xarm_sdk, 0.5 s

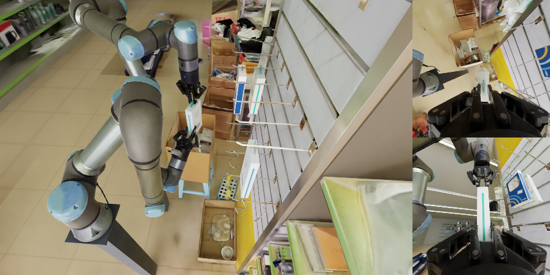R 361 162 1285, 30 83 47, 94 -34 0, 30. L 370 186 1432, 4 6 -100, 93 -37 1, 20. Camera 477 -543 2009, -4 66 -75, 100 7 0
right.set_servo_cartesian([361.1, 162.3, 1285.1, -0.4, -61.6, -109.4])
right.set_gripper_position(294)
left.set_servo_cartesian([369.8, 186.2, 1432.1, 179.2, -3.7, 68.4])
left.set_gripper_position(196)

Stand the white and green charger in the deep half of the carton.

right.set_servo_cartesian([361.1, 162.3, 1285.2, -0.2, -61.6, -109.6])
right.set_gripper_position(0)
left.set_servo_cartesian([368.8, 186.2, 1422.4, 179.3, -3.7, 68.5])
left.set_gripper_position(0)
